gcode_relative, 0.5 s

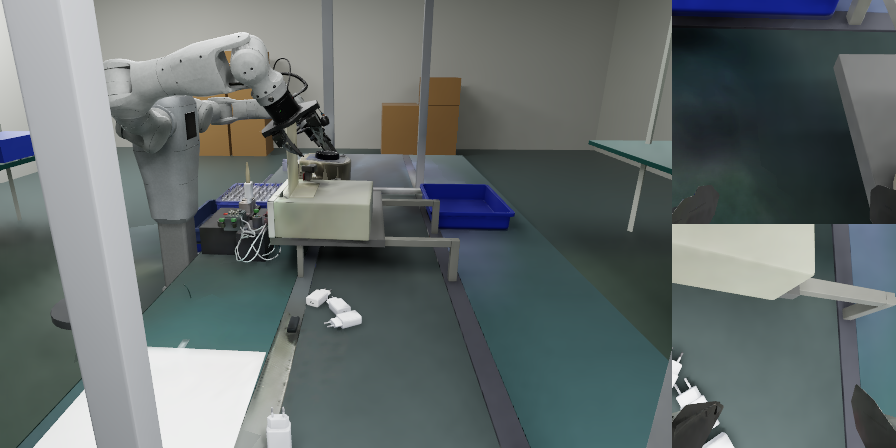R 504 -383 431, 44 41 -80, 88 -4 47, 58. L 499 449 273, 67 -18 -72, -12 -98 12, 67. Camera 645 -1523 624, -7 94 -32, 100 7 -1

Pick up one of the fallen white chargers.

T1 G91 G1 X35.5 Y-34.0 Z-132.8 A-20.4 B-2.8 C4.8 S59.9
T2 G91 G1 X35.6 Y14.1 Z-4.0 A5.3 B11.2 C25.7 S65.9
